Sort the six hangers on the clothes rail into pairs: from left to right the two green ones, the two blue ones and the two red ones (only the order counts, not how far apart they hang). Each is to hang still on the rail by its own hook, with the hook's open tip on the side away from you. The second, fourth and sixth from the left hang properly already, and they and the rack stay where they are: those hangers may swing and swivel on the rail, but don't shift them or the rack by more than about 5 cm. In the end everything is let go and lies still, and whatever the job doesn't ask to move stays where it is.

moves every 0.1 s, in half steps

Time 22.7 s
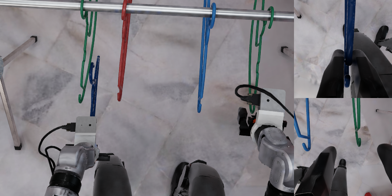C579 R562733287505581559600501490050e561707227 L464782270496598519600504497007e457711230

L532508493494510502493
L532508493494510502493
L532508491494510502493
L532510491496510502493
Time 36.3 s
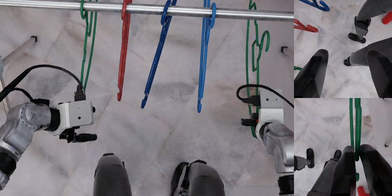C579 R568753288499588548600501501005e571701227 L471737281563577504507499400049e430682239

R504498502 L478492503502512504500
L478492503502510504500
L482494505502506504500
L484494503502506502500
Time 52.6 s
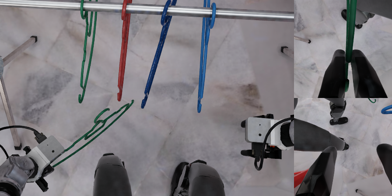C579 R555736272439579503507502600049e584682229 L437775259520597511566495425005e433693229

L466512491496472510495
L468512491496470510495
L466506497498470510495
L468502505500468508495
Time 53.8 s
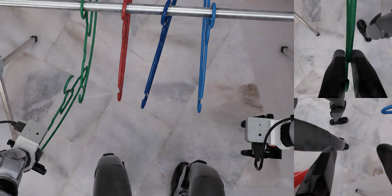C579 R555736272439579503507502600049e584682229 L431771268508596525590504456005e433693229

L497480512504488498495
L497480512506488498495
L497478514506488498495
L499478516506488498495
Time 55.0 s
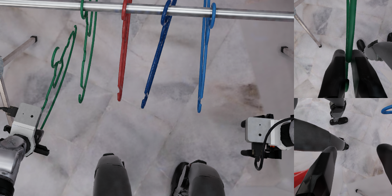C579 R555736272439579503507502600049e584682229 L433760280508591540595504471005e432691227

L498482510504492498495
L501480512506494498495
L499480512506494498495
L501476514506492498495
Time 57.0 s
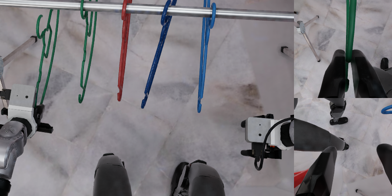C579 R555736272439579503507502600049e584682229 L437744292507582557599502484005e431689227

L500492502
L498490504
L500492502502498498495
L498490504
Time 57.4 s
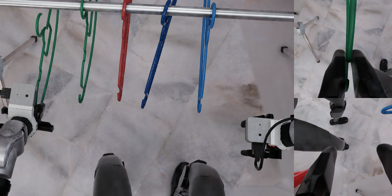C579 R555736272439579503507502600049e584682229 L437743293507581558599502485005e431689227

L498490506504496498495
L500490504
L498490504
L500492502502498498495
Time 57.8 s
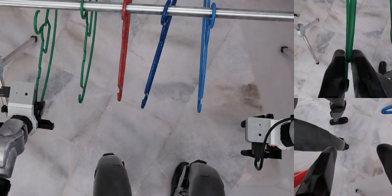C579 R555736272439579503507502600049e584682229 L438742294508580559599501486005e431689227

L496494502
L496494502
hold
hold
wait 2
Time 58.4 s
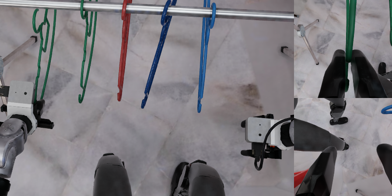C579 R555736272439579503507502600049e584682229 L437741294508580560599501487005e431689227

hold
hold
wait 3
L502502510
L507502522500496498495
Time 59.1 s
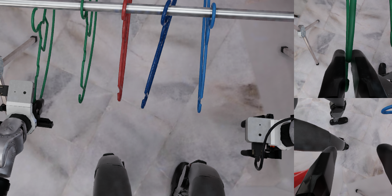C579 R555736272439579503507502600049e584682229 L437740296508579561599500487005e431689228

L507504528
L505510526
L501512526
L501514528
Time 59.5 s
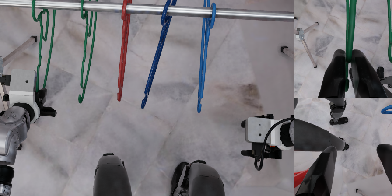C579 R555736272439579503507502600049e584682229 L439741301508579561599499489005e433691233

L499512516
L501518514
L501522516
L503524524
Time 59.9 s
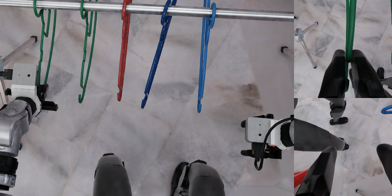C579 R555736272439579503507502600049e584682229 L439743305507580560599498490005e434692237

L499528518
L500534510
L500528506
L502516506500500502527
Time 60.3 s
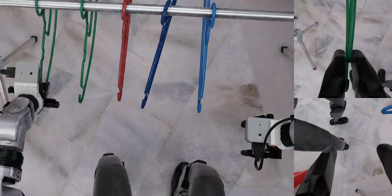C579 R555736272439579503507502600049e584682229 L439748306507580560600499490008e436694239

L502508502500502502527
L502504500498502502520
hold
hold
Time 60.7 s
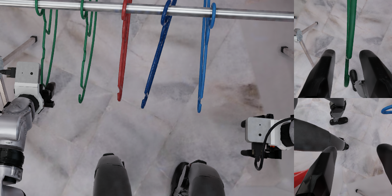C579 R555736272439579503507502600049e584682229 L439748306507580560600499490030e436694239

hold
hold
L500492494500502500519
L499482486500500500519
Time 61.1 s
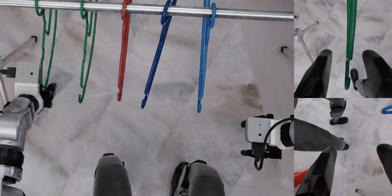C579 R555736272439579503507502600049e584682229 L438748306506580559599500489043e436694239

L501472482502500498511
L505468484
L503468484
L505468484502500498491
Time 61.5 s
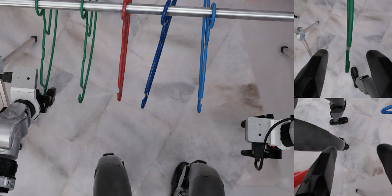C579 R555736272439579503507502600049e584682229 L438743302507580559599500489047e433692235

L509468484502500498491
L511468481502500498494
L511468481
L509468484
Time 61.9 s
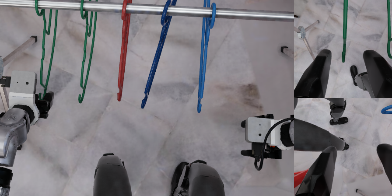C579 R555736272439579503507502600049e584682229 L439739299507580560599500489040e432690231

L509470486
L518482493
L528492499
L534500503
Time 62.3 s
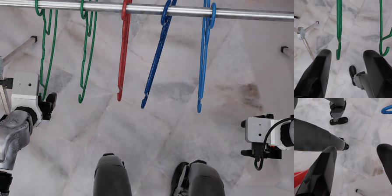C579 R555736272439579503507502600049e584682229 L442736298506579560599500489040e431690230

L536502502
L538504500
L538504500
L540504500500500498500
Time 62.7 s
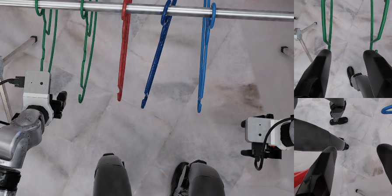C579 R555736272439579503507502600049e584682229 L447736299506579561599500489040e433692232

L530504499
L532502497
L532502499
L542500500502502498500
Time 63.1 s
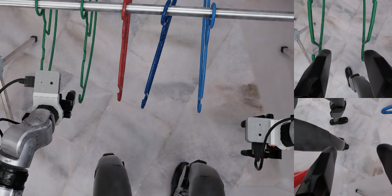C579 R555736272439579503507502600049e584682229 L452736299506579561599501489040e435695233

L540502498
L542502498
L540502498
L542502498
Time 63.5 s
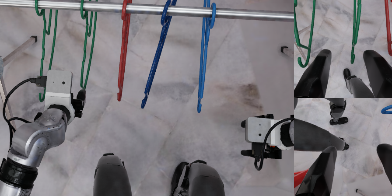C579 R555736272439579503507502600049e584682229 L458736299506578562599501489040e438698234

L534502497
L534502497
L536504496
L542504496
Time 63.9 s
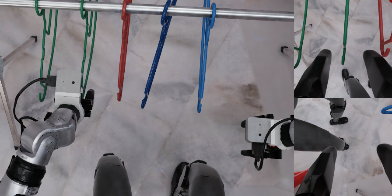C579 R555736272439579503507502600049e584682229 L463737299506578562599501490040e440700236

L544504496
L544504496
L544504496
L542504496
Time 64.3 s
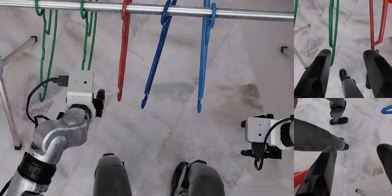C579 R555736272439579503507502600049e584682229 L469737300506578562599501490040e444703237

L536504494
L532506495
L532506497
L532506499e526516507
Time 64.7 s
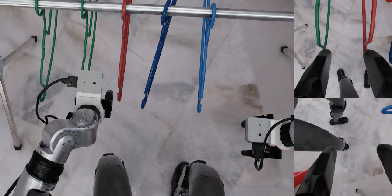C579 R555736272439579503507502600049e584682229 L474738299507579562599500489040e447704238

L528508499498502500500
L522508499
L516506499
L520506499498500500500
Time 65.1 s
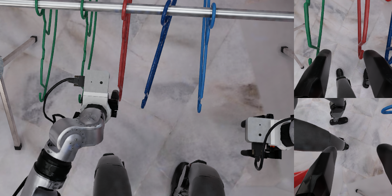C579 R555736272439579503507502600049e584682229 L476739300506579561599501489040e450706239

L520506499
L520506499
L520506497
L520504499
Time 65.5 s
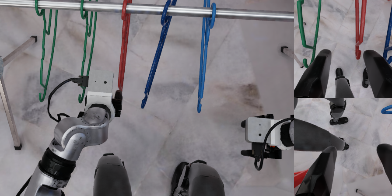C579 R555736272439579503507502600049e584682229 L478740300505580560599501490040e451707240

L520502499
L520502499
L520502499
L520504499498502500500
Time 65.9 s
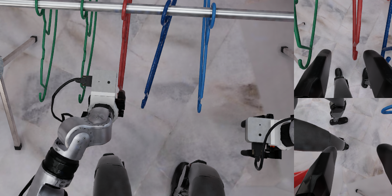C579 R555736272439579503507502600049e584682229 L480740300505580560599501490040e453707240

L520504499
L520504497
L520504495
L520502497
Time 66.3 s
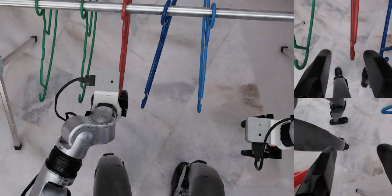C579 R555736272439579503507502600049e584682229 L481741300505580560599502490040e454708241

L518502497
L514500499
L512498499
L512498497
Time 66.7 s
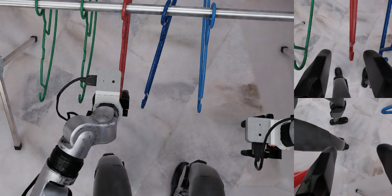C579 R555736272439579503507502600049e584682229 L481741300504580560599502490040e455708241

L512498497
L512500497
L514500497
L512500497
L512500497
L512498497
L512498497
L514498497
L514498497
L514508505500500498500
L517518511
L515526517498500498500
L515526517
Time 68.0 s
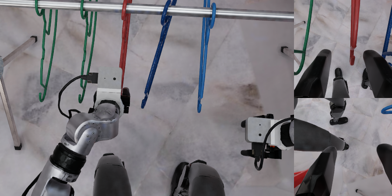C579 R555736272439579503507502600049e584682229 L482744302503581559600502492040e456708243

L515522513
L517522513
L517522515
L517526519
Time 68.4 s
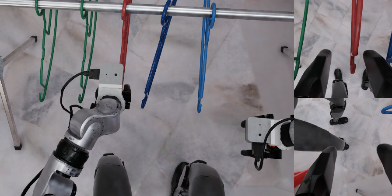C579 R555736272439579503507502600049e584682229 L482748305503581558600502492040e457707245

L515528519
L515522515
L512512507500502498460
L514504501500502498460
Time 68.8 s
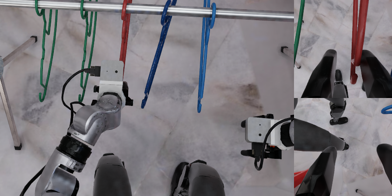C579 R555736272439579503507502600049e584682229 L482752307503581558600502492017e458707247

L516498499502504498473
L516496501502504498493
L514496501502504498493
L514496499502504498493
L518484503502500498493
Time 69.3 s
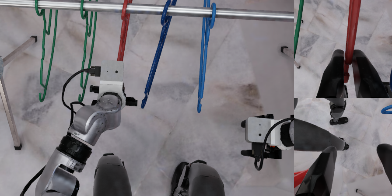C579 R555736272439579503507502600049e584682229 L482752307503581558600502492007e458707247

L520474505
L524466507502496498493
L523466513
L521470519
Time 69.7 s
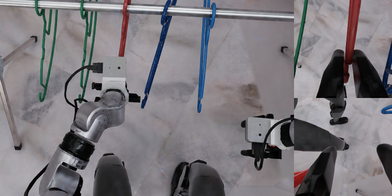C579 R555736272439579503507502600049e584682229 L483748309501581559600503495007e460706248

L515472525
L515480517
L517488519
L517492525
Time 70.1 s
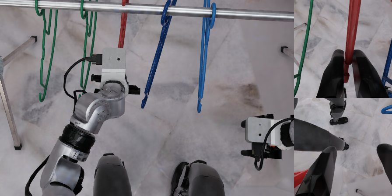C579 R555736272439579503507502600049e584682229 L483745313500581559600503495007e461704252

L517492531
L517494531500504496493
L515506521498504498493
L515520513
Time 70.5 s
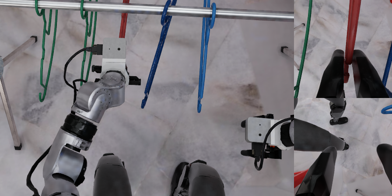C579 R555736272439579503507502600049e584682229 L484746318501582557600502495007e462702256

L514528509498504500493
L515528511498504500493
L515526513
L514526503498502500493
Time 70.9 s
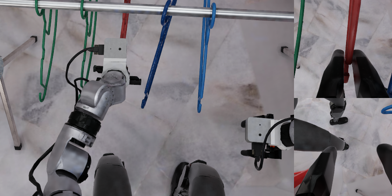C579 R555736272439579503507502600049e584682229 L484751318501584554600502495007e464701258

L514524495
L514522489498504500493
L513522487
L513526485498504498493
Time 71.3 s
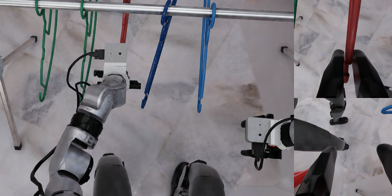C579 R555736272439579503507502600049e584682229 L483756316501585552600502495007e465702257

L515526485498504498493
L515522487
L515512479498504500493
L513502473
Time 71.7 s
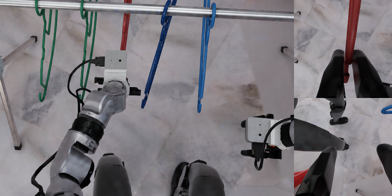C579 R555736272439579503507502600049e584682229 L483761312501587550600502495007e465703255

L515494471
L517490471500504498493
L519490473
L517490473498504496493
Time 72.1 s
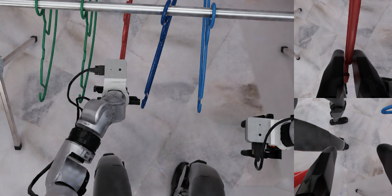C579 R555736272439579503507502600049e584682229 L483761307500587549600503495007e463706251

L517492475
L517492477
L517492485
L515492487
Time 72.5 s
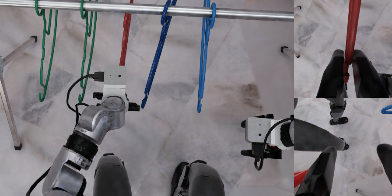C579 R555736272439579503507502600049e584682229 L483760303500588548600503495007e461707247

L515492485
L515492481
L517490485
L515492487
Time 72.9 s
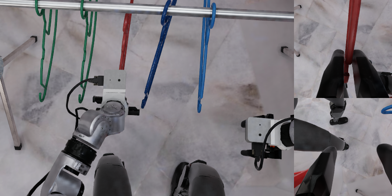C579 R555736272439579503507502600049e584682229 L483759301500588548600503494007e460708245

L515494487
L515494487
L515494487
L515494487
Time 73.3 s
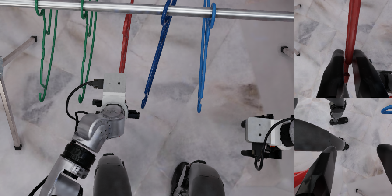C579 R555736272439579503507502600049e584682229 L482759299500587548600503494007e459709243

L516494489
L516494489
L516494489
L515494487
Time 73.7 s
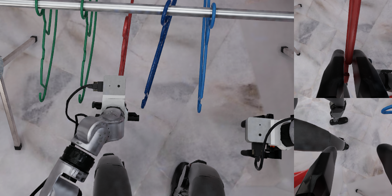C579 R555736272439579503507502600049e584682229 L482759297500587549600503494007e459709242

L515494487
L515494487
L513496487
L516496489
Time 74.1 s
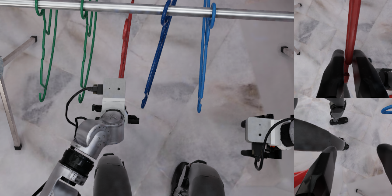C579 R555736272439579503507502600049e584682229 L482758296500587549600503494007e458709241

L514496493
L516496495
L516498495
L516498495
L516498495
L516498495
L516498495
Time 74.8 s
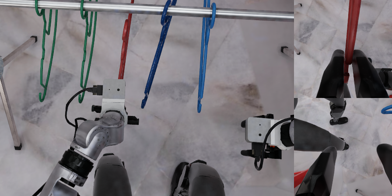C579 R555736272439579503507502600049e584682229 L482758295500587549600503494007e458709240

L516498495
L514498497
L510498498
L506500498
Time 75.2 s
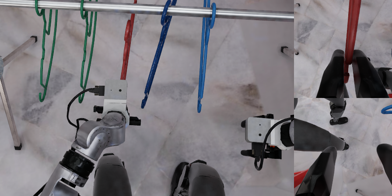C579 R555736272439579503507502600049e584682229 L484758295502587549600502494007e458710240

L504500500
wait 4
L498510494496504500493
L493518488494506502493
L489526484492508504493
L487528485492508504493
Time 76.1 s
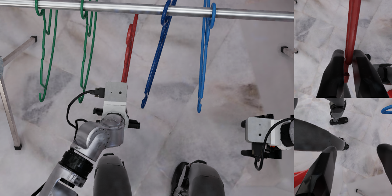C579 R555736272439579503507502600049e584682229 L483761293503589545600502490007e458709240

L483530483492508504493
L483530485494508504493
L485530485494508504493
L487524487494508504493
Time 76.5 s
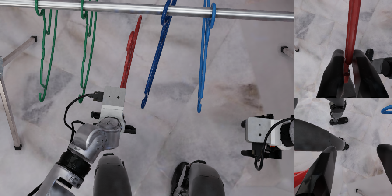C579 R555736272439579503507502600049e584682229 L481766290504591541599502485007e456709240

L485524487494508504493
L483524485494508504493
L481526485494508506493
L481526483494508506493
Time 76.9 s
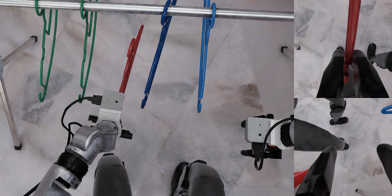C579 R555736272439579503507502600049e584682229 L479770287504593538598503480007e455708240

L481528481492510504493
L481528483492510504493
L481528481492510504493
L485520489496506504493
